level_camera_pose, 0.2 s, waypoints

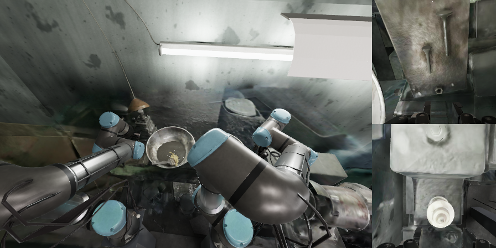R 431 754 482, 1 100 0, -7 0 -100, 54. L -307 767 604, 9 91 41, -98 1 20, 30. Camera 847, 2 73 69, 100 -2 0
R608688371501600500493500400054 L423692401509591541402501520030

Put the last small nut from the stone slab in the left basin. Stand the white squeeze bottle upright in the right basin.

R608688371501600500493500400055 L423691401509590542402500521030
